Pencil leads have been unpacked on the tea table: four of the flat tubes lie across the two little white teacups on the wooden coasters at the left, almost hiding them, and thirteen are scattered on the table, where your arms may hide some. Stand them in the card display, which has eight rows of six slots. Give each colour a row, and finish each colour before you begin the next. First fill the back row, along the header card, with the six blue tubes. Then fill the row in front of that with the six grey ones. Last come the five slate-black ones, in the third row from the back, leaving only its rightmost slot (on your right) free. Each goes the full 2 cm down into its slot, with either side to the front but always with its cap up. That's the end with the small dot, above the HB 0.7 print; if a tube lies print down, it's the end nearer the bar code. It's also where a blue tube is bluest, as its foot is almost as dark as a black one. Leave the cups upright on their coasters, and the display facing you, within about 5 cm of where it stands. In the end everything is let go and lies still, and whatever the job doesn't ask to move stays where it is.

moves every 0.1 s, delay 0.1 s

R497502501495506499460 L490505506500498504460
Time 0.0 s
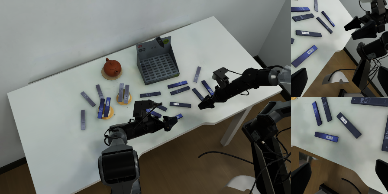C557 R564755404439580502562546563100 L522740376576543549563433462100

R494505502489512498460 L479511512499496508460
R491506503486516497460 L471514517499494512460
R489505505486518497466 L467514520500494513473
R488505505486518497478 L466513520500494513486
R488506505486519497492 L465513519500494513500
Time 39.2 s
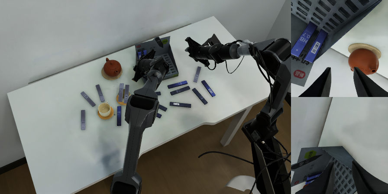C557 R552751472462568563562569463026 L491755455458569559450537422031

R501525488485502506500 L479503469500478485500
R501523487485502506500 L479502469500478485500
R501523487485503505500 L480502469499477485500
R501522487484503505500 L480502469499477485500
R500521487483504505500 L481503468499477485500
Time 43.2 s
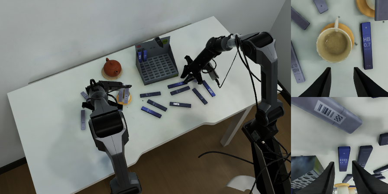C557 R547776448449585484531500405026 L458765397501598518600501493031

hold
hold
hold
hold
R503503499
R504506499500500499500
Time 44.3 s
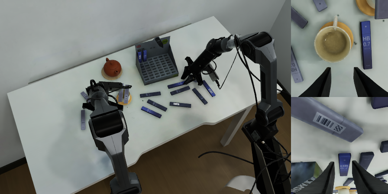C557 R548779449449585484530500405026 L458766397501599517600500493031

R501508500
R501505500
R501503499
R501503499
R501503499
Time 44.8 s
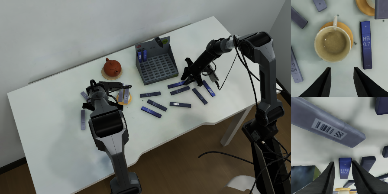C557 R548780449449585484530500405026 L458766397501599517600500493031

R501503499
R501503499
R501503499500500499484
R501502499500500499484
R501502499500500499491
R501502498499500499493
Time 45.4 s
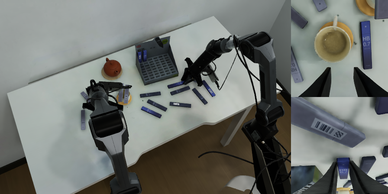C557 R548780449449585484530500405017 L458766397501599517600500493031

R501502498499500499493
R501502498500500499493
R500502499
hold
hold
R502501500
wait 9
R501492500 L500499500
R501483500 L500498500
R500473501505498500490 L500497500
R498465503511496502490 L500497500
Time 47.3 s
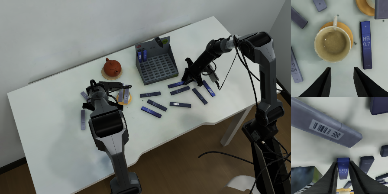C557 R549780448451586485529499404017 L458766397501599517600500493031

R493460506518494504490 L500496500
R489461509522492505490 L500495500
R487463511525491505490 L500494500
R486464512526491504490 L500492500
R485466513526491504490 L500491500
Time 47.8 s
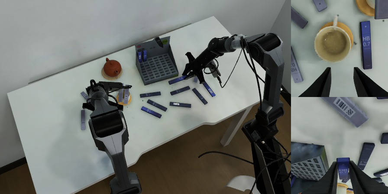C557 R548770450451587500537521409017 L458766397501599517600500493031

R484468515526491504490 L500490501
R484472515526491502490 L499490501
R484474515526492502490 L499490501
R483475515526492501490 L499489501
R483475515527492500490 L499489501
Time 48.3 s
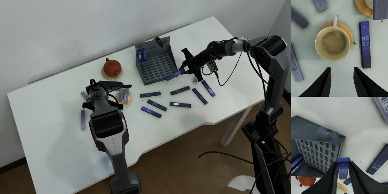C557 R544765454450584522547548426017 L459764397501599517600500493031

R483474515527493499490 L499488501
R483472515526493498490 L499487501
R483472514526493497490 L499486501
R482471514526493497490 L500486500502501501500
R482471513526493495490 L500486500
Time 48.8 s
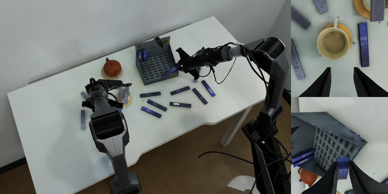C557 R538761459451576543557565450017 L459762397501598517600500493031

R482472513526493494490 L501486499503501501500
R483475512525495493490 L502487498
R481476512524495492490 L502488497502501501500
R480476512524495492490 L503489496
R479475512524495492490 L503489495501501501500
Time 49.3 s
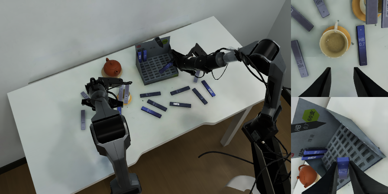C557 R533756462454565561569569479017 L459758397500598521600501493031

R479476512524496491490 L503490495501501501500
R478476511524496491490 L503490495501501501500
R478476510524496490490 L503490495501501501500
R479476509523497490490 L503490495502501501500
R480475508523497490490 L502490495
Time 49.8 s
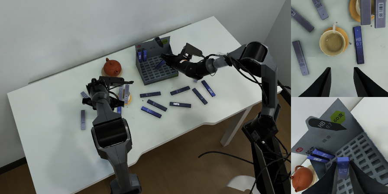C557 R526753465459551576580559504017 L460754397499597524600502492031

R480475508523497490490 L502490495502501501500
R481475507523498490490 L502489496
R481474506523498489490 L503489496502501501500
R483474504524498489490 L503489496
R484474504523497488490 L503490495502501501500
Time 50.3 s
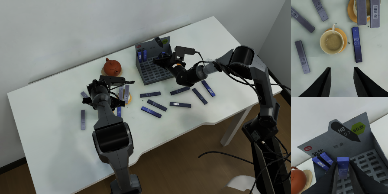C557 R520750466463534586589540523017 L461751396499596527600504492031

R485480508519498491490 L503490495
R484486512515499494490 L502490495502501501500
R484493515510499498490 L502490496
R486497516506500500490 L502491495501501501500
R488494513503500502490 L502492496
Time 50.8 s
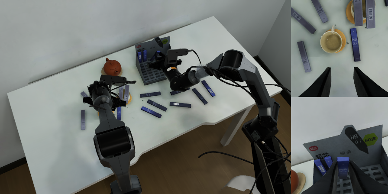C557 R515750469463522590592522532017 L462748395498595530599505491031

R492493513502500503490 L502493496501501501500
R493493512502500503490 L502494495
R493494511502500503490 L502494495
R494494509502500503490 L501494497
R495493508501500503490 L501494497501501501500
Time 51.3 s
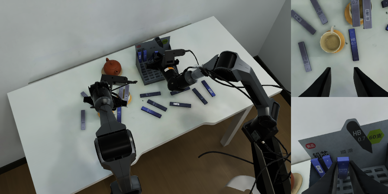C557 R513754472463521590592521533017 L463746394498595531599506490031

R495492508502500503490 L500494496
R495492508502501503490 L501493496
R495492508502501504490 L501493497
R496489507502501504490 L500495497
R496489506501500503490 L500496497
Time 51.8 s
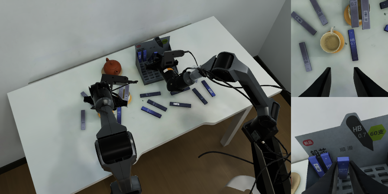C557 R512756473463520591592521533017 L463745394498595533599506490031

R497489505 L499496497
R497489505 L499496497
R497489505 L499496497
R497489505 L499497498
R497490504 L499498499
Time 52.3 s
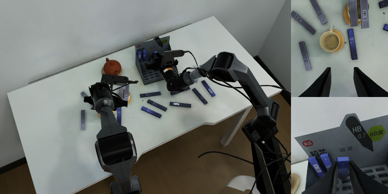C557 R512756473463520591592521533017 L464744393498595532599506490031

R497491502
R497493501
R498494500
R499495500
R500496500
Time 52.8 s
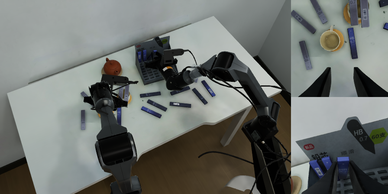C557 R512755474463519591592523533017 L464744393497595532599506490031

hold
hold
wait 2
R501503504500501500490
R502505508500502500490
R501508508
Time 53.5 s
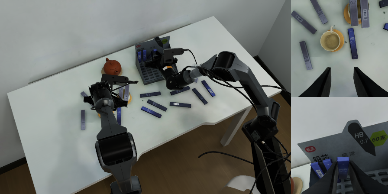C557 R511753475463518591592523533017 L463744393497595532599506490031

R501513506
R501518502499501498490
R501518500498500497490
R501515498
R502512497
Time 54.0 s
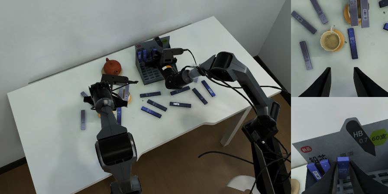C557 R511755476464519591592523532017 L463744393497595532599506490031

R502511496
R502510495
R503510495499500497490
R504510494499500497490
R505509493498499497490
R505508492498499497490
R506505494
R507505497499501498490
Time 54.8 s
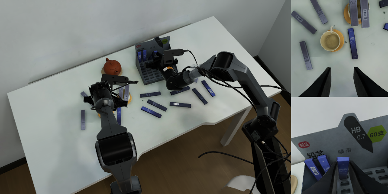C557 R513757475464520591592521532017 L463744393497595532599506490031

R507505499
R507506501
R508509501498501497490
R508511500497501496490
R506511500496501494490
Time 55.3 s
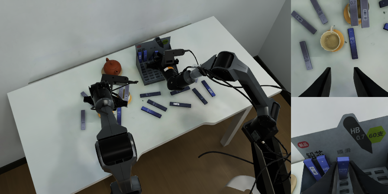C557 R513757475464521591593520532017 L463744393497595532599506490031

R504509500495500493490
R502508500495500493490
R500507501495500494490
R499507502494500494490
R499507502494499494490
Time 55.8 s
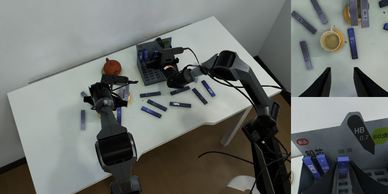C557 R513757475465527590594514532017 L463744393497595532599506490031

R499504503495499496490
R500502503496500498490
R500502502497500499490
R501502502
R501502501
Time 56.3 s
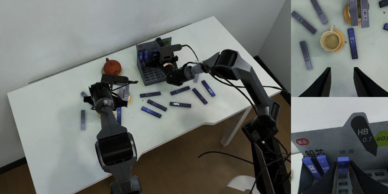C557 R512757476465532588594512533017 L463744393497595532599506490031

R501503501
R501503501
R502503501
R501502501
R501502500
R501502500
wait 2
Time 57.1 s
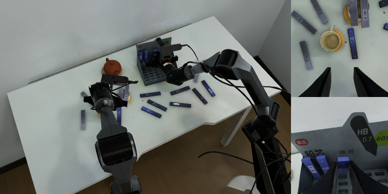C557 R512757476465533588594512533017 L463744393497595532599506490031

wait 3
R497504503497501496490 L501505501
R494506506493501491490 L503510501499499499500
R490507508492499488490 L505515502499498499500
R489508508492496487490 L506520501498497498500
R490509507494495489490 L506523500497497498500
R491509506495495492490 L505523500496497498500
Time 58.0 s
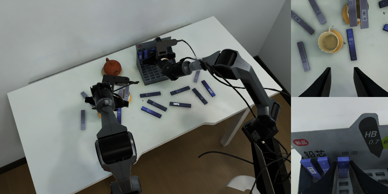C557 R510758479469544584594505533017 L465746394498595532599506491031

R493509504497496495490 L506522501496497498500
R495508502499498497490 L506522500496497499500
R496506500 L506522500497497499500
R497505499 L506522500497497499500
R498503499500500499514 L505522500497497498500
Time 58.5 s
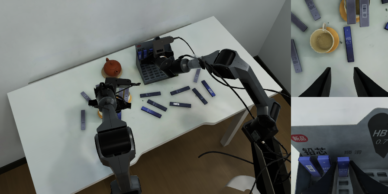C557 R508760480468549581594501535017 L467753394498596528600504493031

R498502498500500499509 L506522499496496498500
R498501498501501499505 L506522499496496498500
R497501498 L507522499497496499500
R502497492 L506522498497497499500
R505493484 L506521498497497499500
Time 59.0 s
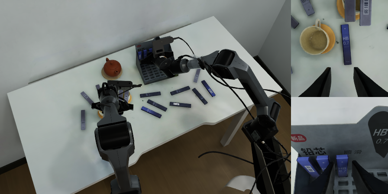C557 R508761480470549582594501534026 L469759395499597525600502497031

R508491478498498501507 L505520498497498499500
R509488476497496503507 L505519498497498499500
R509495482493491505500 L505519498497498499500
R507505487488486505500 L505518498497497499500
R508513489484483505500 L504518498497497499500
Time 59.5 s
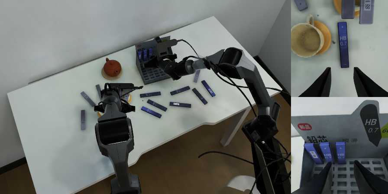C557 R511760473464552577592505539032 L471764395499598522600501499031

R512516492483483503500 L504517497497497499500
R515513488482484502500 L504517497497498499500
R517510483481484500500 L504516497498498499500
R521506474479486498500 L503516498498498499500
R525503469479487496500 L502516498498498500500
